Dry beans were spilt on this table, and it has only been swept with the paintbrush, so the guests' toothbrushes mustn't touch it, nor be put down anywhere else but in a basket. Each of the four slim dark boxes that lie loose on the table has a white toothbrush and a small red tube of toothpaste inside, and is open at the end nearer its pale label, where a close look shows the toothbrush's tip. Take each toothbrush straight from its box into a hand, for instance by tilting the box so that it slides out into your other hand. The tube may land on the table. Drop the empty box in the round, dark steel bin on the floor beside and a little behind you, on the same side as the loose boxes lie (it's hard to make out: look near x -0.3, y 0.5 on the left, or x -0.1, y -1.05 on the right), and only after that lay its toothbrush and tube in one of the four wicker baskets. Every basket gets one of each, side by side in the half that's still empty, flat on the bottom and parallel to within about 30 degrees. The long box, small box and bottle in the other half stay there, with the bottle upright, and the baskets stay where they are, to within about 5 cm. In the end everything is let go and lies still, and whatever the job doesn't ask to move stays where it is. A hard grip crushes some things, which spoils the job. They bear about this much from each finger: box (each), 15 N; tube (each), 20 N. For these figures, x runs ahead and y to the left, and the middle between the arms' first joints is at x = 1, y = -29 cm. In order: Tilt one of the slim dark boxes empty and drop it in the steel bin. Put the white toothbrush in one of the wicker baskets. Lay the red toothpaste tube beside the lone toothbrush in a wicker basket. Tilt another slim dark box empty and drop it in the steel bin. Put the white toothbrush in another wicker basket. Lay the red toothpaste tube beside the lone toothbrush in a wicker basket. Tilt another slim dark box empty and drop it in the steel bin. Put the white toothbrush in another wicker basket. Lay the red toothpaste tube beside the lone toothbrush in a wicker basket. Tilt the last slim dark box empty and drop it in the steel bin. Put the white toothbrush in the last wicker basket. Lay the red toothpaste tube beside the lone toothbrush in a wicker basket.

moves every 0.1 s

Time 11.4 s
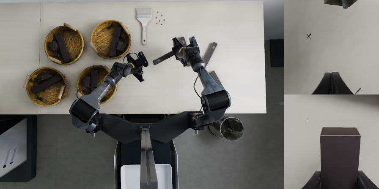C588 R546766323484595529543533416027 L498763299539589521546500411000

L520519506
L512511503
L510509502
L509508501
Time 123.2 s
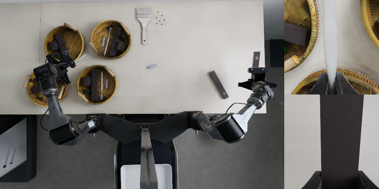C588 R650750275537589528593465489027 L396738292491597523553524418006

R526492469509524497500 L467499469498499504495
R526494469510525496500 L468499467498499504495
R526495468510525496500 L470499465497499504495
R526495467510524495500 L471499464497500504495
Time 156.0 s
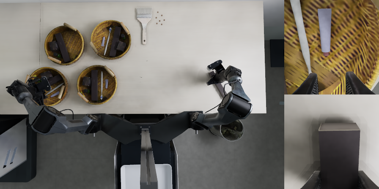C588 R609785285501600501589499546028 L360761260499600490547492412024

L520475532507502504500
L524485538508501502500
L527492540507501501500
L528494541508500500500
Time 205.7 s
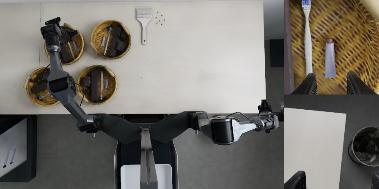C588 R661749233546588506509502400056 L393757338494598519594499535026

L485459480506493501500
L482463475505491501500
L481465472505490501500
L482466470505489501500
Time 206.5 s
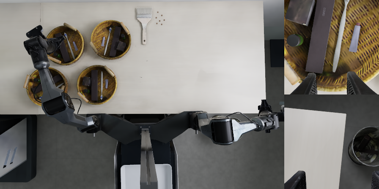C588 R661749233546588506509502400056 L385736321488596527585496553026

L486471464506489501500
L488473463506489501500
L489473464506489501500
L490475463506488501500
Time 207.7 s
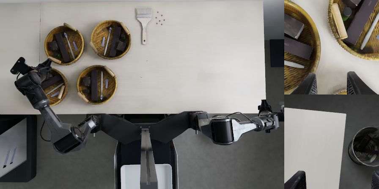C588 R661749233546588506509502400056 L381718287476590535564487576026

L498494487503496501500
L498495487503495501500
L498495489503496501500
L498495490503496501500
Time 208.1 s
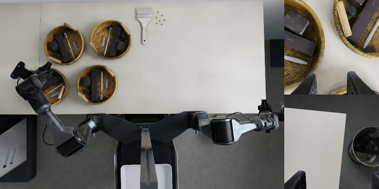C588 R661749233546588506509502400056 L382717283475590536561486578026

L498495491503496502500
L498495491503496502500
L497495491503496502500
L496496494502498502500
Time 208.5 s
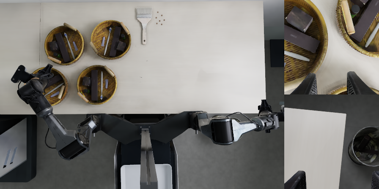C588 R661749233546588506509502400056 L382717280473589536559485580026

L496496498
L495496500
L496497500
L496497500
L496497500
L496497500
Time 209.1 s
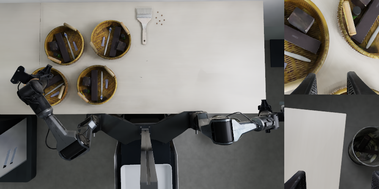C588 R661749233546588506509502400056 L382716280472589537558485580026

L497498500
L499498500
hold
hold
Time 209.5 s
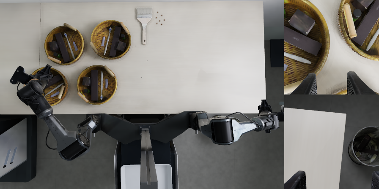C588 R661749233546588506509502400056 L381716280472588537558485580026

hold
hold
hold
hold
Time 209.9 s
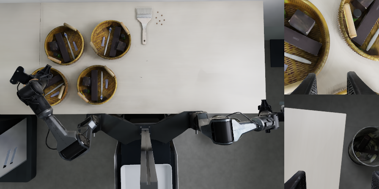C588 R661749233546588506509502400056 L381716280472588537558485580026

hold
hold
hold
hold
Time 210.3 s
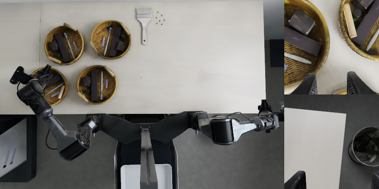C588 R661749233546588506509502400056 L381716280472588537558485580026

hold
hold
hold
hold
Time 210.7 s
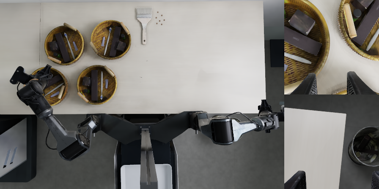C588 R661749233546588506509502400056 L381716280472588537558485580026

done
